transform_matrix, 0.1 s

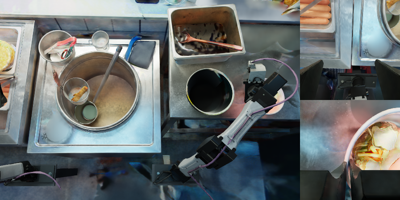R 332 -640 223, 51 -20 -84, -2 -98 22, 4. L 274 391 321, 49 2 -87, 3 -100 -1, 87. Camera 27 -159 1207, 27 -4 -96, 0 -100 5
right matrix: 0.860 -0.022 0.510 0.332 0.093 -0.975 -0.199 -0.640 0.502 0.219 -0.837 0.223; gripper: 0.004
left matrix: 0.872 0.034 0.489 0.274 0.026 -0.999 0.022 0.391 0.489 -0.006 -0.872 0.321; gripper: 0.087

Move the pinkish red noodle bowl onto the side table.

right matrix: 0.857 0.005 0.515 0.333 0.124 -0.972 -0.198 -0.649 0.500 0.233 -0.834 0.209; gripper: 0.000
left matrix: 0.872 0.034 0.489 0.274 0.026 -0.999 0.022 0.391 0.490 -0.007 -0.872 0.321
